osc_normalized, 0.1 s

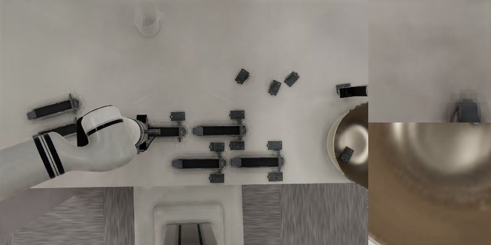R 395 -434 24, 13 -12 -98, -13 98 -14, 18. L 290 122 20, 0 -3 -100, 100 0 0, 30. Camera 295 20 720, 3 0 -100, -2 -100 0

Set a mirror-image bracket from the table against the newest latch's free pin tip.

[-0.002, 0.000, -0.001, 0.004, 0.001, 0.002, 0.77, 0.000, 0.000, 0.000, 0.000, 0.000, 0.000, 1.00]
